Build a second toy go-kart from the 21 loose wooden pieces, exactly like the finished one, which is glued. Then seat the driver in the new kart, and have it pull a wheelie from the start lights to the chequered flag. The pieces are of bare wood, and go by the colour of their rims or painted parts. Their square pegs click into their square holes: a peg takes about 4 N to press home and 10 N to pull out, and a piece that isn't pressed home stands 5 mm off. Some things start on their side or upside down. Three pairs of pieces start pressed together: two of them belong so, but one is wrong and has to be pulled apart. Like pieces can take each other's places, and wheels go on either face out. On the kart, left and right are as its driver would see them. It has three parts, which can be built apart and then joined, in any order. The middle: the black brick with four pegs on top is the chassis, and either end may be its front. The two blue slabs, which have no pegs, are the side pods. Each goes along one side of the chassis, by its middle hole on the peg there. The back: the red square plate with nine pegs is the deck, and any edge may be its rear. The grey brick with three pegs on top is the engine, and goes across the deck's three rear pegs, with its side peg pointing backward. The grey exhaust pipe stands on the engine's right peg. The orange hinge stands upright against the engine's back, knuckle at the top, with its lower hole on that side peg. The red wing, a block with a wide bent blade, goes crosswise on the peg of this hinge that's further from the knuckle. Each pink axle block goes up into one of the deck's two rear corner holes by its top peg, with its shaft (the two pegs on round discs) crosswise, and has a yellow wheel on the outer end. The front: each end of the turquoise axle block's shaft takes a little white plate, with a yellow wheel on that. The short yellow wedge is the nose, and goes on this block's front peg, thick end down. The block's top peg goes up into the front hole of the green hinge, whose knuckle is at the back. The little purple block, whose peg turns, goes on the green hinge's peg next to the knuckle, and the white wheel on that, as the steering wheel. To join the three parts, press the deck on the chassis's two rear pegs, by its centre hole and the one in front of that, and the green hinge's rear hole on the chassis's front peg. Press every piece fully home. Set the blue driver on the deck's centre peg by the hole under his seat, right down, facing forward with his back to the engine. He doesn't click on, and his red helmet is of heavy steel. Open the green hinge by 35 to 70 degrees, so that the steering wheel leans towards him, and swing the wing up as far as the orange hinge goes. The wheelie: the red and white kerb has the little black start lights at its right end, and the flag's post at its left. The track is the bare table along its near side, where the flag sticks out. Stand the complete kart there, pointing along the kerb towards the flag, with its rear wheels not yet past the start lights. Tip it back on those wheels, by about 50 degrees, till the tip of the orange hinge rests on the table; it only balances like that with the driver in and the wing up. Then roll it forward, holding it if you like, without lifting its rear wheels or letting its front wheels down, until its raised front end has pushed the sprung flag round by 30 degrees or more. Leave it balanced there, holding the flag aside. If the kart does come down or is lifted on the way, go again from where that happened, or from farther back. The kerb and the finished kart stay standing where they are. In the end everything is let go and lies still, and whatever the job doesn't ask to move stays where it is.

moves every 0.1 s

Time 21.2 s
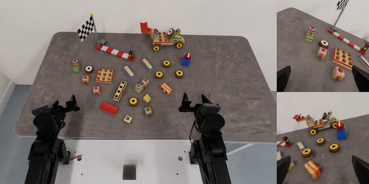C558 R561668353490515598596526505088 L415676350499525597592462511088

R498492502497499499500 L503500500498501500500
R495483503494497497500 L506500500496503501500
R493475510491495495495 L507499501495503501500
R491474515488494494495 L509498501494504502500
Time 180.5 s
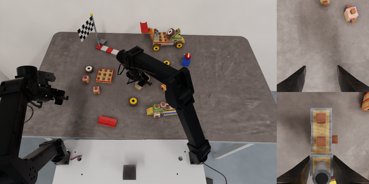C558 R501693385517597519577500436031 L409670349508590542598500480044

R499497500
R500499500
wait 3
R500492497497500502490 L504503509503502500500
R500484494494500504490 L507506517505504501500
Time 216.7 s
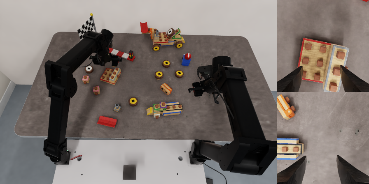C558 R572670356498594535599497515043 L458689411507597525599497485052

R503495492504499499500 L496503503501498504500
R504495494504499499500 L496506504501498503500
R503495495504499499500 L496507504501498503500
R503494495504499499500 L497506505502499502500
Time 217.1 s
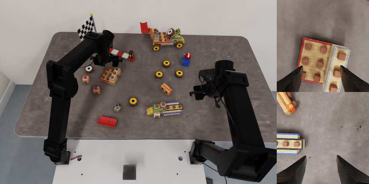C558 R572671353496593535599499515043 L458691411506597525599498486052

R503494495504499499500 L497505505502499502500
R503495495504499498500 L497505505502499502500
R503495497504499498500 L497505505502499503500
R503494500503499498500 L497504504501499503500
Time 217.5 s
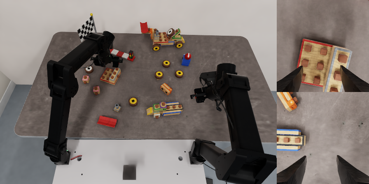C558 R573672350494593535599500516043 L458693411505597525599498487052

R503493502504499498500 L496502504
R502493503504500497500 L496500503
R502492503504500497500 L496500503
R503493503504500497500 L496500503
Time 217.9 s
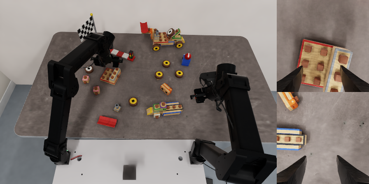C558 R572672350494593535599500517043 L458693412505597525599498487052

R504493503504500497500 L497500503
R504494504503500498500 L497500502
R503496503 L498500501
R501497502
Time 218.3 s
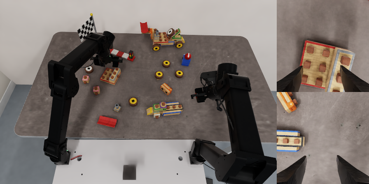C558 R573670351495593538599498517043 L457693412503597526599500487052

hold
hold
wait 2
L505497496500504500500
L510494492500508500500
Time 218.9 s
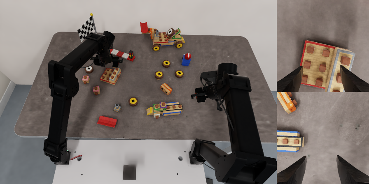C558 R573670351496592538599498517043 L458693412503597525599501486052

L514491489500512500500
L515489489501513499500
L513491490500511499500
L510493493500509499500
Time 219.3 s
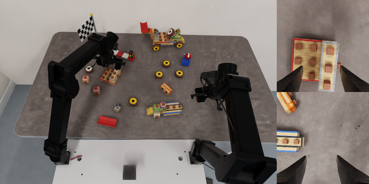C558 R573670351496592538599498517043 L463690408506597525596501472052

L507498495500506499500
L505502498501504499500
L505504500501504498500
L506504501501504498500
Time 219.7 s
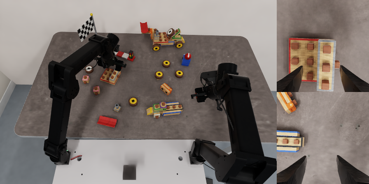C558 R573670351496592538599498517043 L464692407507597525595502468052

L506503501501503498500
L506503501
L504502500
L503501500
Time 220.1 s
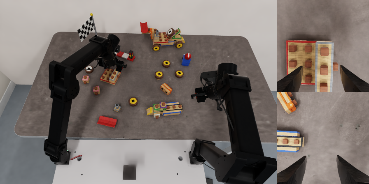C558 R573670351496592538599498517043 L465693408507596525594501467052

L503500500
L503499500
L502499500
L502500499
hold
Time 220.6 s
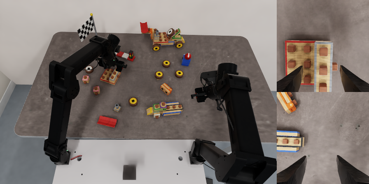C558 R573670351496592538599498517043 L465693408508596525594501467052

hold
hold
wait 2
L501505502
L503510503500501500500
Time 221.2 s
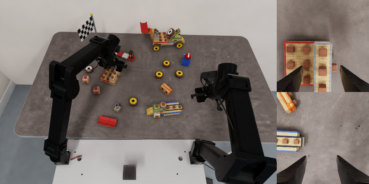C558 R573670351496592538599498517043 L465694408509596525594500466052

L503518504
L503524505
L503521505
L502515504
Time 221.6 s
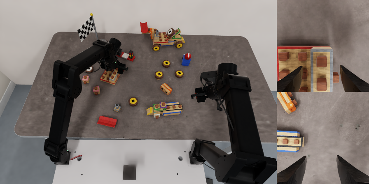C558 R573670351496592538599498517043 L466701410509596525594500465052

L501510502
L501507501
L500505500499500500460
L500504500499500500460
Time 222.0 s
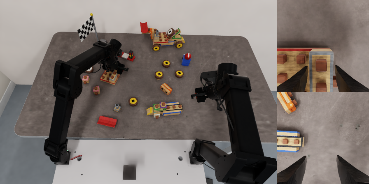C558 R573670351496592538599498517043 L467702410509596525594500465034

L500503500500500500463
L500502500500500500470
L501502500500500500470
L501502500499500500470
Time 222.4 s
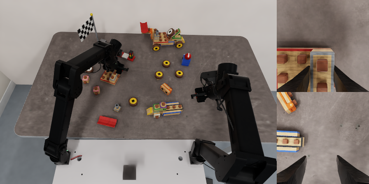C558 R573670351496592538599498517043 L467702410509596525594501465031

L500497500
L500492499
L500484498
L499477500
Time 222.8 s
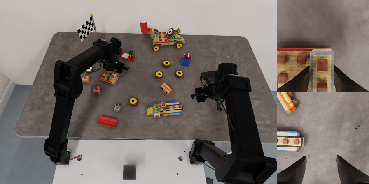C558 R573670351496592538599498517043 L467700410510597524594499465031

L499476500
L498478499
L498486498
L499491499
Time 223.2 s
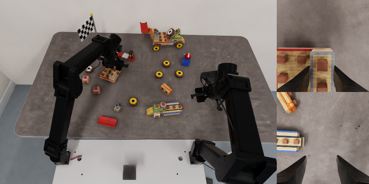C558 R573670351496592538599498517043 L467695410509597523594499465031

L499494500
L499494501
L499494501
L499495501
L499496501
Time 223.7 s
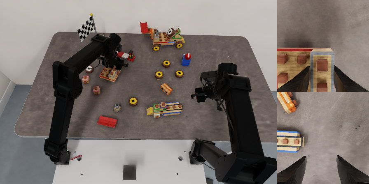C558 R573670351496592538599498517043 L467694410510597524594499465031

L499498501
hold
hold
hold
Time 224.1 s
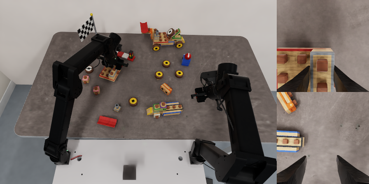C558 R573670351496592538599498517043 L467693410509597524594500465031

hold
R496502510501498499500 L498499498
R491504520503496498500 L495497496500498500490
R486506528504496497509 L494496496500497500490
R483507530505496497509 L494496496501496500490
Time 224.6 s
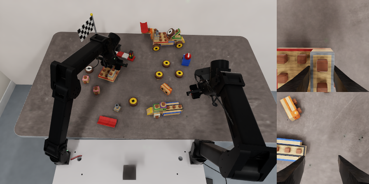C558 R568672358495591541597495523049 L466692408508597524594500467031

R484508528504496497500 L494498496500497500490
R482508526505496498521 L494497496500496500490
R478509526505496498520 L493497495500496500490
R475509527505496498510 L492497495500496500490
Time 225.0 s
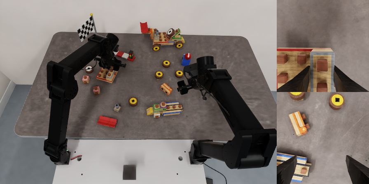C558 R559675368493589546595492531071 L463691406507597524596500470031

R485506517503499499500 L495498498
R485506515504499499517 L494498497501497500490
R478507517505497499517 L493498494501496500490
R471510520505496500509 L491496493500495500490
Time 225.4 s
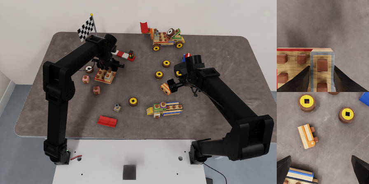C558 R550678375490586550593490536087 L461689403506597524597500474031

R482507513503498500500 L494497497500496499490
R482506512503499500500 L493498495500496500490
R475508512504498500500 L491499492500495500490
R467510515505496501500 L489497490501495500490
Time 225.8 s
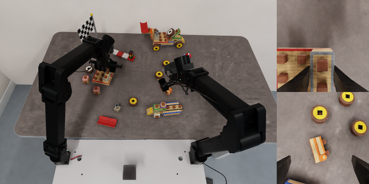C558 R540680379486584553591489541087 L458688400505597524598500479031

R481506510504499500500 L493498496501496500490
R481506508504499500500 L493498496501496500490
R474508508504498501500 L492499492500495500490
R466511508504496502500 L489498490500495500490
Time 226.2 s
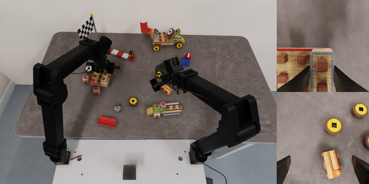C558 R529683382482581556588489545087 L455687397504597525599500484031

R480508505503499501500 L493498495501496500490
R479507504503499501500 L493499495501496500490
R473509503504498501500 L492499492501496500490
R465511502504497502500 L489499490500495500490
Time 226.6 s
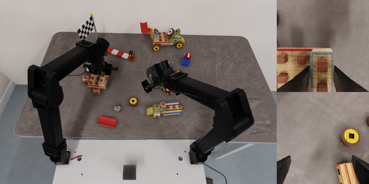C558 R520686383478579557587489549087 L453687394503597525599501487031

R479506503503499501500 L493499495500496500490
R480506501503500502500 L493500494501496500490
R473508499504499502500 L492501491500496500490
R464510497505497503500 L490500490500495500490
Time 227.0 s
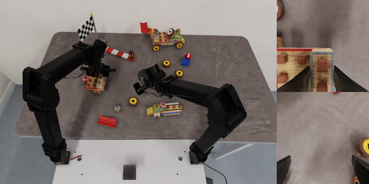C558 R509688383473576559585489552087 L450686390502597525600500492031

R479507499503499502500 L493500494501496500490
R481506498503499502500 L493500494501496500490
R474508495503498503500 L492500492501496500490
R466511491503497503500 L490501490501495500490
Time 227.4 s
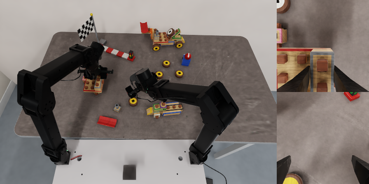C558 R498691381467572561582490556087 L447686387501597525600500497031

R480508495502499502500 L493501494501496500490
R481507494503500502500 L494501495500497500490
R475509491503499503500 L493501493500496500490
R468512486503497504500 L491502490500495500490
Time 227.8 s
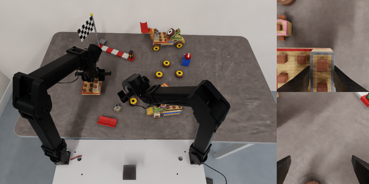C558 R487694377462569561580491560087 L445686384500597525600500501031

R482508492502499503500 L494501494501497501490
R483506492502499503500 L494501496501497501490
R477508487502499503500 L494502495501497500490
R470511481502497504500 L493503493501497500490
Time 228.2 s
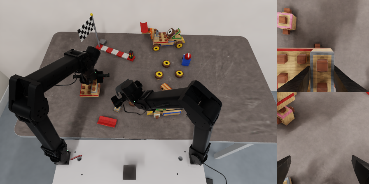C558 R476697370454566560576494564087 L442687380498597526600500505031

R482508489502499503500 L495502496
R486506491502500503500 L496502498501498500490
R486507489502500503500 L497503498
R483509486501499503500 L496503497500498500490
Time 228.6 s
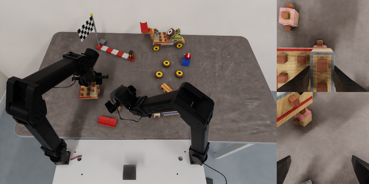C558 R469698366450562560574496567087 L441688379498597526600500506031

R487507489501499502500 L497502498
R492505494 L497502499
R494504495501501501500 L498503500
R495505496501501502500 L499503501
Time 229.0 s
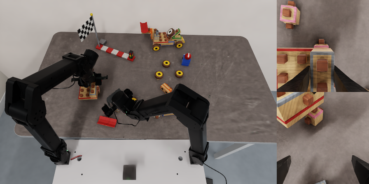C558 R464700361446561559572497569087 L440688378498597526600500507031

R496504496 L499503501
R497505496 L499503500
R498505496501501500500 L499504500
R497505496 L499503501
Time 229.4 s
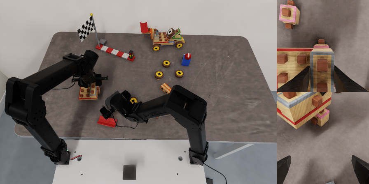C558 R462701359445559558572498570087 L440689378498597526600500507031

R498504497501501501500 L499503501
R500504498 L499503500
R502503501 L499502500
R503504501
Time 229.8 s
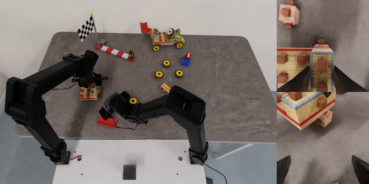C558 R461701358443558558571499570087 L440690378498596526600500507031

R503504501
R503504501
R503503501
R501502500
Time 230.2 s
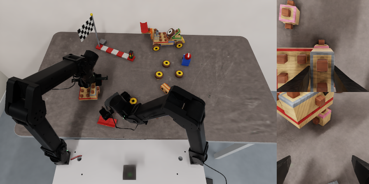C558 R461701358445558559572498569087 L440690378498596526600500507031

R501501500
hold
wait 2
L500502501500499501490
L499504501499499501490
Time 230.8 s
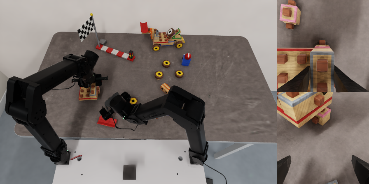C558 R462702359445559559572498569087 L440690378497597526600501508031

L500504501
L501502501
L501501501
L501501501499500500490
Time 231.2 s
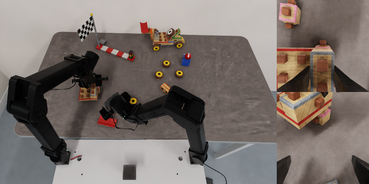C558 R462702358445559559572498569087 L440692378497597525600501509031

L501502500
L500502500
L500502500
L501502500
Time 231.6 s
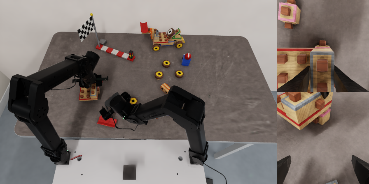C558 R462702358445559559572498569087 L440692379496597524600502509031

hold
hold
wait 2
L500502498
L499504497501500499490
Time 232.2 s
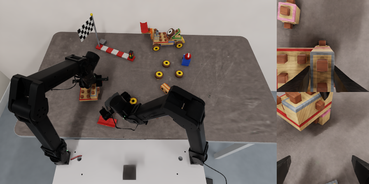C558 R462702359445559559572498569087 L440693379496597525600501509031

L499507493499500499490
L498510490496500500490
L498512488494500500490
L498513486493500500490
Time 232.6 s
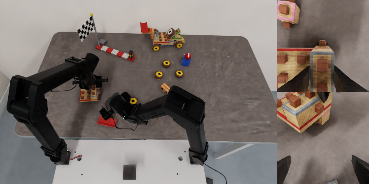C558 R462702359445559559572498569087 L440694378497597526600501509031

L498512486493500500490
L498512488494500500490
L500505496498500500490
L501497504502500499490
L501499502
L500500501
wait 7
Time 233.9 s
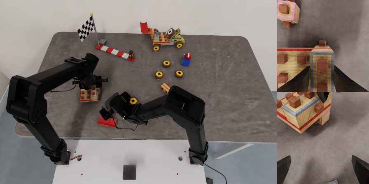C558 R462702359445559559572498569087 L440694378497596526600500509031

hold
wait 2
R491500505499497501500 L500491501
R483499511498494502500 L500482500
R475500517498490503495 L488479502499496500490
